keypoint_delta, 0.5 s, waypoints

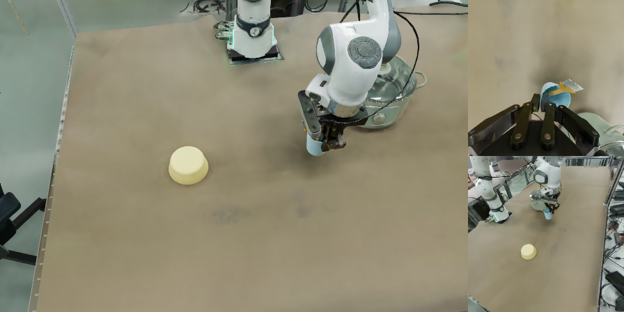R 254 880 656, -2 99 11, -21 -11 97, 3. Camera 989, 0 82 57, 100 0 0

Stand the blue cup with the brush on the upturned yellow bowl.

R290434475495500509497500500
